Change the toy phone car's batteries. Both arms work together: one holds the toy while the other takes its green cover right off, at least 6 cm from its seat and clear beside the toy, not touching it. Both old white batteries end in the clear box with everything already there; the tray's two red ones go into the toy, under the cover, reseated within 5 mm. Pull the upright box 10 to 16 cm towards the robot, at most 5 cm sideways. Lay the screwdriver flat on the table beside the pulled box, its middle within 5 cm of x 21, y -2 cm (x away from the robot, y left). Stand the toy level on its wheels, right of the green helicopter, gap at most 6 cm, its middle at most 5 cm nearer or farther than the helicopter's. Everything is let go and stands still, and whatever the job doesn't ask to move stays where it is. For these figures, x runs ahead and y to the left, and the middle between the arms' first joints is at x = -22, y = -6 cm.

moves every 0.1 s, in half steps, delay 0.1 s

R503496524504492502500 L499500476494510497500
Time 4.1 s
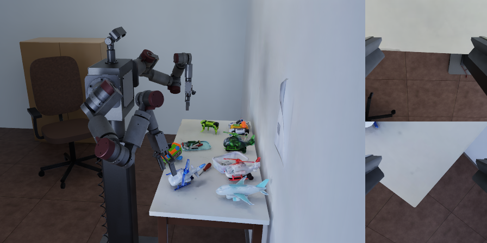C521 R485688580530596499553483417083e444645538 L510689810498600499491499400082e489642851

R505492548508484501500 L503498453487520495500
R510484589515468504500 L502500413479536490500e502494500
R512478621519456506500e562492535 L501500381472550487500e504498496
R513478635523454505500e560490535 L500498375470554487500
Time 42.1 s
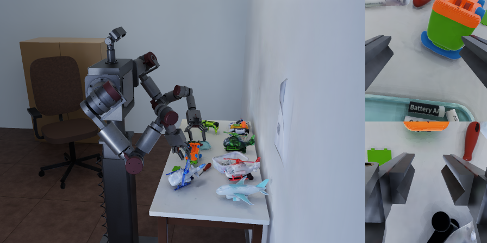C521 R502707656529588537593483467031e447677596 L524704709518562424406489468067e470674820

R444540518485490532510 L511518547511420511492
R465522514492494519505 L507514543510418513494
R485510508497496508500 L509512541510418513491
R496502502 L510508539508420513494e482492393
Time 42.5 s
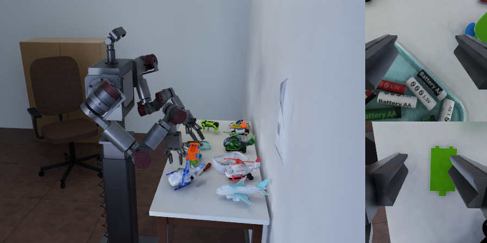C521 R491714659508595530596500473042e452674601 L528708721552571452445486418057e452681806

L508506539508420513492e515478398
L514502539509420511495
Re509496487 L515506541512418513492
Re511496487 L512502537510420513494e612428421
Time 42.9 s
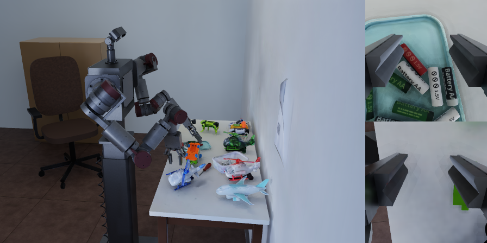C521 R490714660507595530597501474042e452674601 L529713732560580495507489401048e453676784

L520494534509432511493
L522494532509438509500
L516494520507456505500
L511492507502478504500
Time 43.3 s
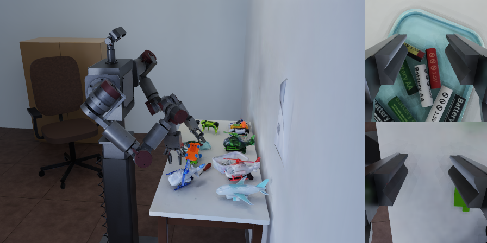C521 R490714660507595530597501475042e453674600 L532715740546584529556498417040e472663771

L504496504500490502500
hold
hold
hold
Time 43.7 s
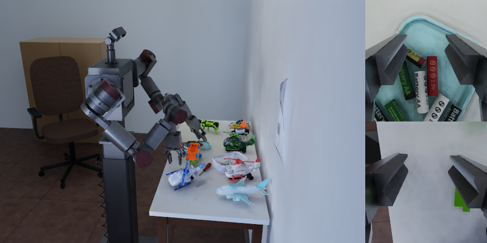C521 R490714660507595530597501475042e453674600 L533715741542584533562500422040e476658769

L504506496500506500489
L507512495500512500489
L508514497500512500485
L508518499500512500491e521502530
L504522500500508500494e525496525
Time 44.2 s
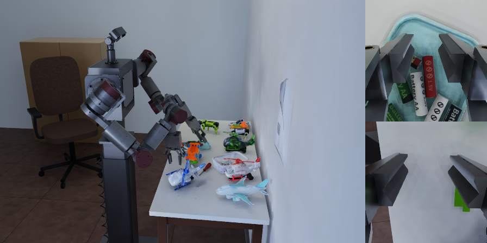C521 R490714660507595530597501475042e453674600 L534717740545584530556500417024e476659771

L503526506
L494516497
L485508490
L486502485500508500500e513492505
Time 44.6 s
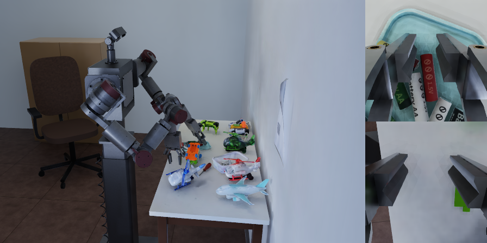C521 R490714660507595530597501475042e453674600 L534720740546584529554500416021e479659774

L490502483500514500500e520492514
L497500488502516500500
L501498488500516500500
L499502494500508500480
